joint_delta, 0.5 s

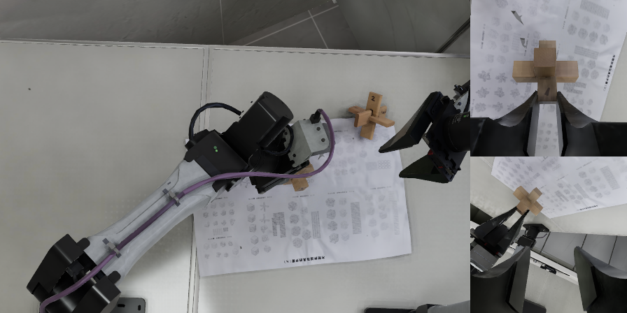R joints -3 102 97 -87 -31 36, 293 -216 208, -1 52 -85, -63 -67 -40, 52. L joints -43 108 85 -36 26 15, 273 -38 117, 3 -64 -77, -92 -33 23, 19. Camera 146 42 1028, 17 1 -99, 4 -100 0

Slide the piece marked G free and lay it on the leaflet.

R544570444495377690501 L504467477458529543481
